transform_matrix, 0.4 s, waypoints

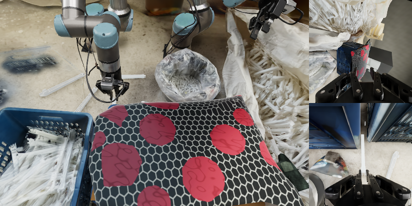R 451 -37 122, 11 0 -99, 6 -100 0, 18. L 318 462 423, 89 -29 -36, 42 22 88, 49. Camera 924 147 842, -55 -1 -84, -11 99 6
right matrix: 0.992 0.062 0.107 0.451 0.062 -0.998 0.005 -0.037 0.107 0.002 -0.994 0.122; gripper: 0.018
left matrix: 0.172 0.424 0.889 0.318 0.933 0.220 -0.285 0.462 -0.317 0.878 -0.358 0.423; gripper: 0.049

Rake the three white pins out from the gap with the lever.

right matrix: 0.992 0.062 0.107 0.443 0.062 -0.998 0.004 -0.039 0.107 0.003 -0.994 0.120; gripper: 0.000
left matrix: 0.171 0.424 0.889 0.318 0.933 0.220 -0.285 0.462 -0.317 0.878 -0.358 0.423
